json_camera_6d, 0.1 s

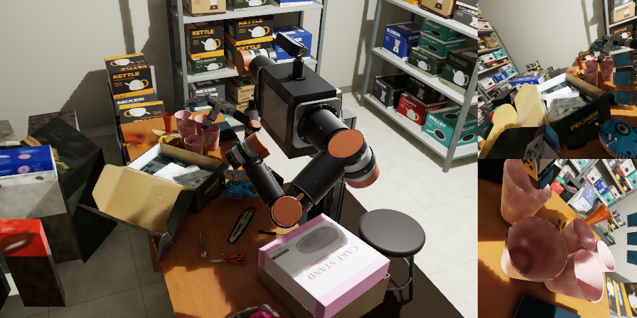R -191 -195 2288, -50 81 31, 36 53 -77, 141, tips -101 -34 149, -164 -200 127, -135 -219 125, -105 -237 123. L -47 23 1804, -92 6 39, 29 -59 75, 117, tips -103 44 145, -142 183 139, -111 196 138, -81 211 136. Camera 1305, 0 -83 -56
{"right": {"position": [-0.191, -0.195, 2.288], "rotation": [0.785, 0.271, 0.557, 0.364, 0.525, -0.769], "gripper": 0.141, "thumb": [-0.101, -0.034, 0.149], "index": [-0.164, -0.200, 0.127], "middle": [-0.135, -0.219, 0.125], "ring": [-0.105, -0.237, 0.123]}, "left": {"position": [-0.047, 0.023, 1.804], "rotation": [-0.275, -0.806, -0.524, 0.287, -0.590, 0.755], "gripper": 0.117, "thumb": [-0.103, 0.044, 0.145], "index": [-0.142, 0.183, 0.139], "middle": [-0.111, 0.196, 0.138], "ring": [-0.081, 0.211, 0.136]}}

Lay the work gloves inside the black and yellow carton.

{"right": {"position": [-0.191, -0.195, 2.288], "rotation": [0.785, 0.271, 0.557, 0.364, 0.525, -0.769], "gripper": 0.142, "thumb": [-0.102, -0.034, 0.149], "index": [-0.164, -0.200, 0.127], "middle": [-0.135, -0.219, 0.125], "ring": [-0.105, -0.237, 0.123]}, "left": {"position": [-0.056, 0.018, 1.776], "rotation": [-0.095, -0.844, -0.527, 0.382, -0.520, 0.764], "gripper": 0.121, "thumb": [-0.103, 0.045, 0.145], "index": [-0.142, 0.182, 0.139], "middle": [-0.111, 0.196, 0.139], "ring": [-0.081, 0.211, 0.137]}}
